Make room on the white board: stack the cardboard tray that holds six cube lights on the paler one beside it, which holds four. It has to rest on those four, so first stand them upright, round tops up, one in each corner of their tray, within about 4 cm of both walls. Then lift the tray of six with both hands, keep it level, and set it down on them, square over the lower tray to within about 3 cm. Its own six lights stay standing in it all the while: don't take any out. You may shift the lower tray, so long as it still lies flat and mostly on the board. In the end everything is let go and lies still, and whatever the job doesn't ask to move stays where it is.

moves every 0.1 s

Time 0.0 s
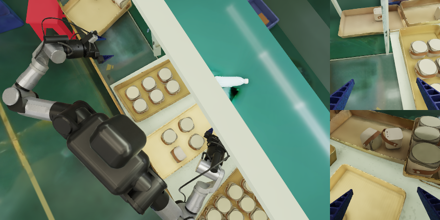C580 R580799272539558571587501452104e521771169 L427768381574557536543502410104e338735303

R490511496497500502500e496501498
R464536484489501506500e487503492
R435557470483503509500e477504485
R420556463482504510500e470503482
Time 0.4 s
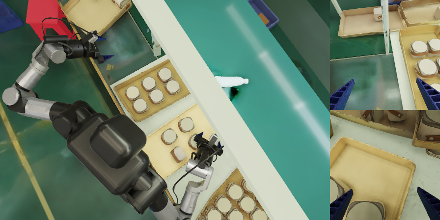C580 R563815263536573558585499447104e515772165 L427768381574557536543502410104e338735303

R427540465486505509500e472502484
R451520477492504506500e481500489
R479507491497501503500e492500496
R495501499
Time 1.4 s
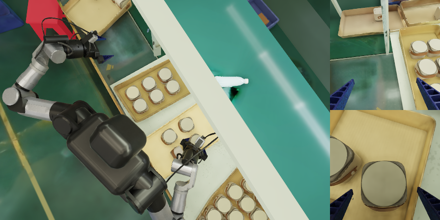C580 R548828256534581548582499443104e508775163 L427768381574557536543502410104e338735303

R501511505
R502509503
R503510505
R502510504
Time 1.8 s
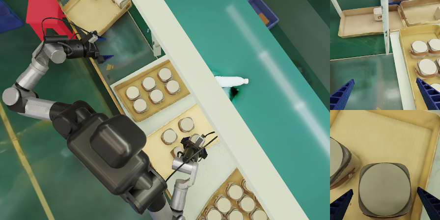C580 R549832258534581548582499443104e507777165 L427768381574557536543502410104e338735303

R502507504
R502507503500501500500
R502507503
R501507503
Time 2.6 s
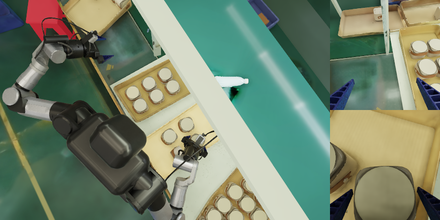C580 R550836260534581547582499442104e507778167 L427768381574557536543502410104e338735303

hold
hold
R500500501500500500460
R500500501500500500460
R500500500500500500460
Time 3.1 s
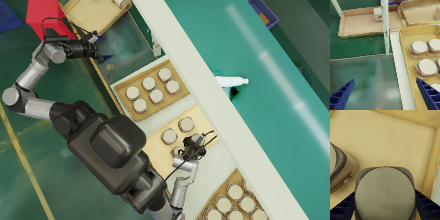C580 R550836260535581548582499442084e507779167 L427768381574557536543502410104e338735303

R500500500500500500460
R500500500500500500460
R500500500500500500460
R500476500
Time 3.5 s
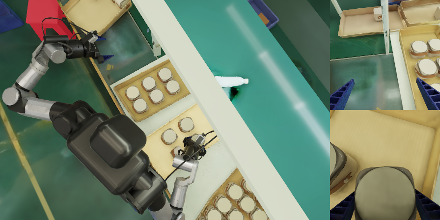C580 R550835260534582547582500442084e508778167 L427768381574557536543502410104e338735303

R500452500
R505461504
R504486503
hold
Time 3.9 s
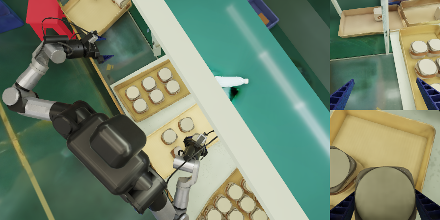C580 R550824260534581547582499442084e512777168 L427768381574557536543502410104e338735303

hold
R504500502501502500490e500502503
R513504509501506500490e500510514
R523509519502510500490e501519529
R526514530503513500490e501524542
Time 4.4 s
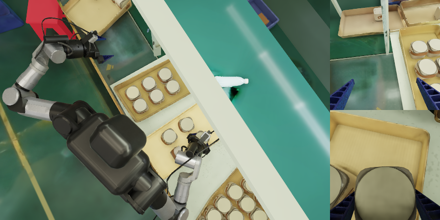C580 R557827265540580545574500433084e512782177 L427768381574557536543502410104e338735303

R524517538502514501490e501525554
R515516548501513502490e501522564
R507513556500511502490e499517570
R496509560499508502490e496510571
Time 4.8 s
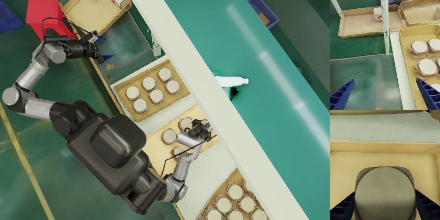C580 R563833285546580537560502420084e511790202 L427768381574557536543502410104e338735303

R489503558499506501490e495503565
R485498552498503500490e494497555
R485496540e494495543
R489496525499501499490e495496525
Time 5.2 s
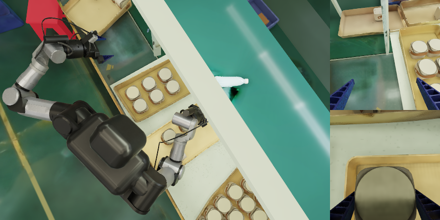C580 R559832303548581534557501418084e509790222 L427768381574557536543502410104e338735303

R496499509e498498510
R499500502
hold
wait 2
R499502501
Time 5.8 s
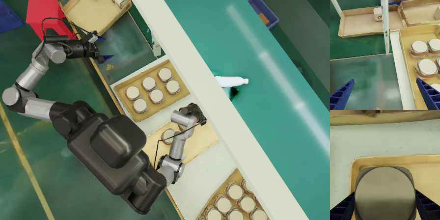C580 R558832305549581532556500417084e509789224 L427768381574557536543502410104e338735303

R499505501
R499508501500499501490e513496494
R499508501e518494493
R502505500
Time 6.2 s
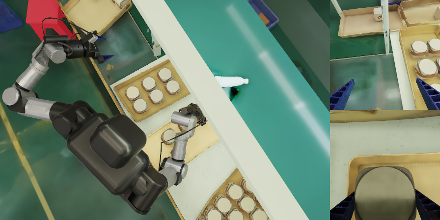C580 R558835305548581533556500417084e512788222 L427768381574557536543502410104e338735303

R499503502
hold
hold
hold
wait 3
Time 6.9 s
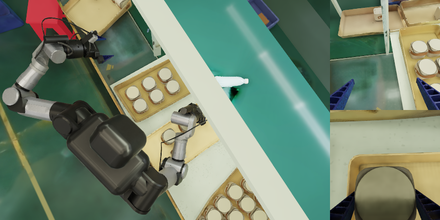C580 R557836305548581533556500417084e513788222 L427768381574557536543502410104e338735303

R500500500500500500514
R500500500500500500511
R500500500500500500508
hold
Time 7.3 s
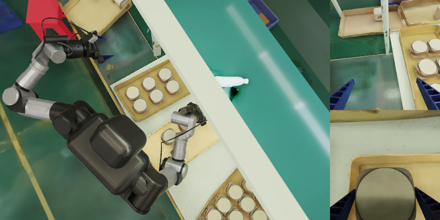C580 R558835305548581533556500417093e513788223 L427768381574557536543502410104e338735303

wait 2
R499477499
R499452499
R497451494
R491464483e516494490
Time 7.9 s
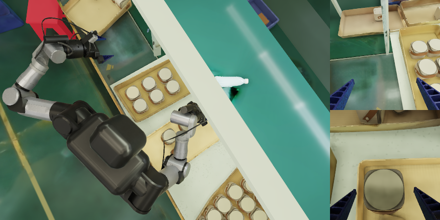C580 R556820302548582533556500417093e516786224 L427768381574557536543502410104e338735303

R493484487e513496490
R499494498
hold
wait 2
R501501498500500499500e500501497
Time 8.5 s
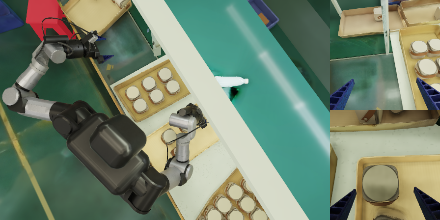C580 R555817300548581533556500417093e518785221 L427768381574557536543502410104e338735303

R506503493501502496500e498503490
R513507486503504492500e495507479
R516509479504505489500e493509470
R515508474505505486500e490509463
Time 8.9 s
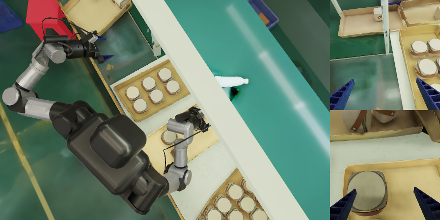C580 R561819294561571534550497414093e516788212 L427768381574557536543502410104e338735303

R510505472506503485500e487507457
R502503472506501485500e484505453
R494499473507498485500e482501450
R483496476508495487500e480497448
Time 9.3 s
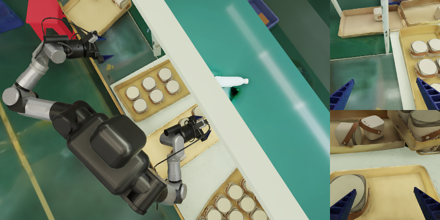C580 R562818283576551541549496413093e510789192 L427768381574557536543502410104e338735303

R474493478508493489500e478493449
R467490483507491491500e478489453
R463489486507490494500e480486457
R463489489507490497500e482485463
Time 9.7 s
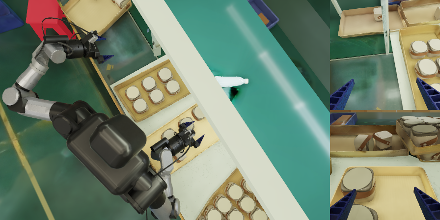C580 R549813277575535556560499420093e502785174 L427768381574557536543502410104e338735303

R466491491505491498500e484486470
R473493494503493499500e488489479
R484496496502496500500e493493488
R494498498e498497496
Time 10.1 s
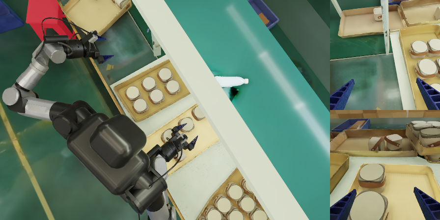C580 R540810275571531563566502425093e497781166 L427768381574557536543502410104e338735303

hold
hold
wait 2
R492504488498495501500
R483508476497490502500
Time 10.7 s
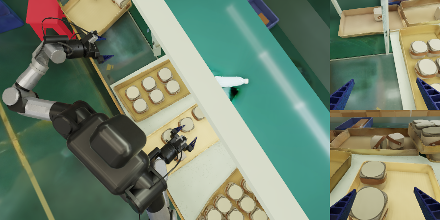C580 R537811272567532567570502429093e499776161 L427768381574557536543502410104e338735303

R483508477497490502500
R484508477497494502500
R483507473497498502500
R480510471496498503500
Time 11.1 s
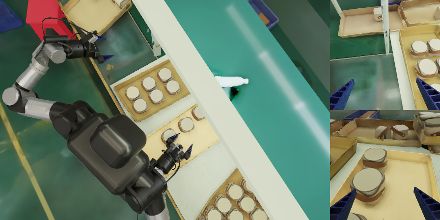C580 R530814261561537570576501434093e499764151 L427768381574557536543502410104e338735303

R479510472496500503500
R479510471496502503500
R479510471497502503500
R487507481497501502500
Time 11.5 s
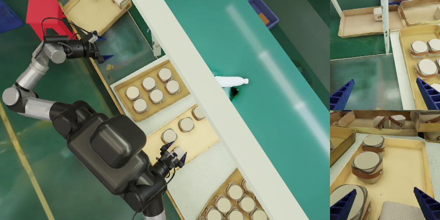C580 R523817250560542568574501433093e494756145 L427768381574557536543502410104e338735303

R486510480497503502500
R483510475497505502500
R480514472496505503500
R487508481498503502500
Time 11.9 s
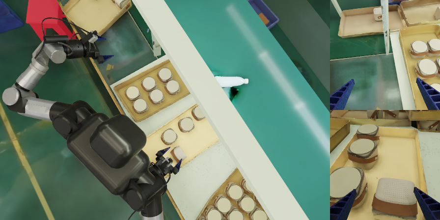C580 R516820241563546563570500429093e488752143 L427768381574557536543502410104e338735303

R489508484498503502500
R490508484498504502500
R489508485498504502500
R491506489498504501500
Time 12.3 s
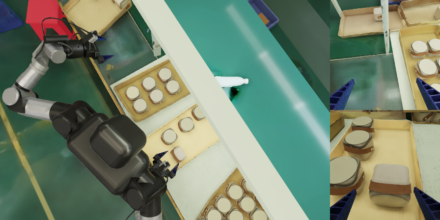C580 R512823235565548558567500425093e485750142 L427768381574557536543502410104e338735303

R493506491499503501500
R495504492499502501500
R496504493
R496503494499502500500
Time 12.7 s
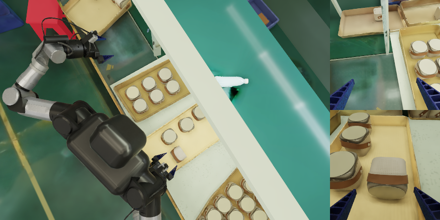C580 R511824232567549556564500424093e483750142 L427768381574557536543502410104e338735303

R496503494
R495503495499502501500
R496503495
R498502497
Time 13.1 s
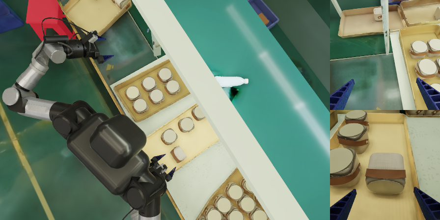C580 R509825230567550554563499422093e481750142 L427768381574557536543502410104e338735303

R499501499
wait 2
R508510506500500500510
R515517511500500500510
R518514512501500499506
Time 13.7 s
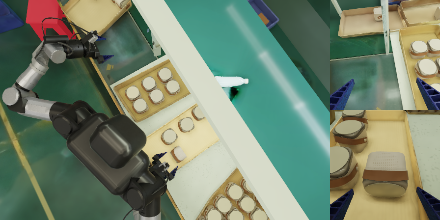C580 R513829233567551554563500422102e482754143 L427768381574557536543502410104e338735303

R510508507
R508507506
R508509506
R509507506
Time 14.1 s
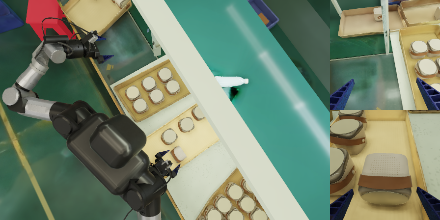C580 R516833235567550554563500422102e483757145 L427768381574557536543502410104e338735303

R507506505
R506505505
R505505504
R505505504
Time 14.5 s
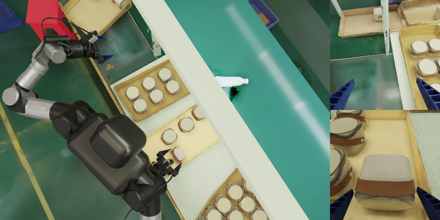C580 R518835237567550554563500422102e484760146 L427768381574557536543502410104e338735303

R505505504
R505504504
R503502502
hold
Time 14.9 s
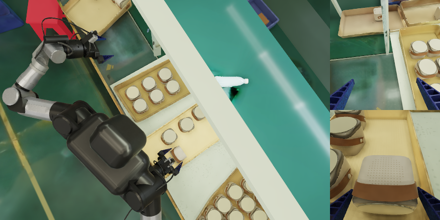C580 R519836238567550554563500422102e484761147 L427768381574557536543502410104e338735303

hold
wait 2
R500501500500500500460
R500500500500500500460
R500500500500500500460
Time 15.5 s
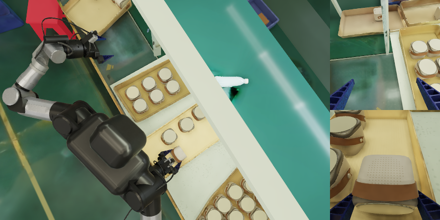C580 R519836238567550554563500422086e484761147 L427768381574557536543502410104e338735303

R501500500500500500460
R501500500500500500460
R500500500500500500460
R500481500
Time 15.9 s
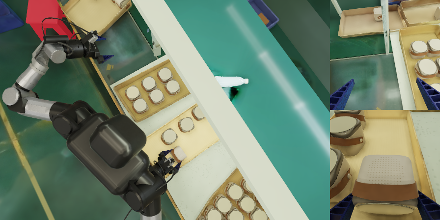C580 R519835238567551554563500422086e485761147 L427768381574557536543502410104e338735303

R500462500
R500472501
R499491501
hold
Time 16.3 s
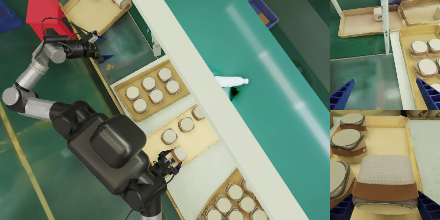C580 R519827238567550554563500422086e486756145 L427768381574557536543502410104e338735303

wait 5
R502500502498496498490e506498499
R508499508495485491490e519495499
R515497517490473482490e535491499
R521497521485463474490e547487502
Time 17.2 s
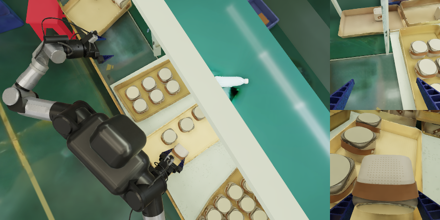C580 R523826243558546567581478445086e496753145 L427768381574557536543502410104e338735303

R524496523482456469490e556479505
R528497521479452463490e560472510
R531497518478451460490e558467516
R534497513478454460490e552463519
